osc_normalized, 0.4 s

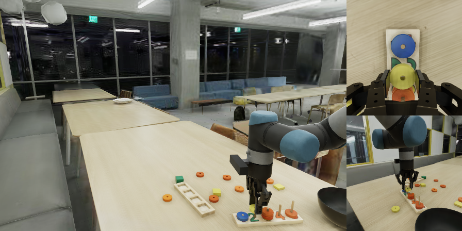R 464 -65 60, 1 0 -100, 76 -65 0, 33. Camera 188 569 509, 70 -68 -23, -70 -71 -1

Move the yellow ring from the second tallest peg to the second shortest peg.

[-0.001, 0.000, -0.027, 0.000, 0.000, 0.000, 1.00]
